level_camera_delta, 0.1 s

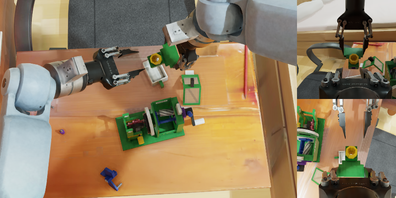R 55 960 427, -27 96 13, -33 -22 92, 62. L -24 942 402, 72 55 42, 35 23 -91, 43. Camera 1099, 0 95 31, 100 0 0

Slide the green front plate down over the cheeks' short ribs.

R493498503501498499489 L500500500500500500501
